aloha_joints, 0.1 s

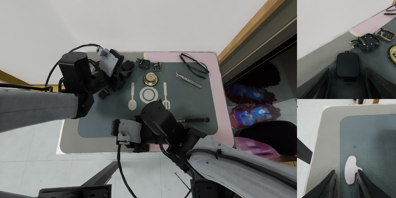R joints 45 101 29 28 -33 -26, 189 91 13, 4 82 -57, 100 -6 -1, 33. L joints -7 116 43 40 31 18, 434 90 16, 65 -60 -47, -67 -74 1, 56. Camera 171 20 453, 30 -5 -95, -5 -100 4
[-0.121, 2.019, 0.746, 0.698, 0.539, 0.312, 0.57, 0.784, 1.755, 0.514, 0.486, -0.580, -0.458, 0.34]

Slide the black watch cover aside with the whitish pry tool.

[-0.123, 2.030, 0.747, 0.705, 0.536, 0.310, 0.56, 0.774, 1.749, 0.521, 0.463, -0.567, -0.468, 0.33]
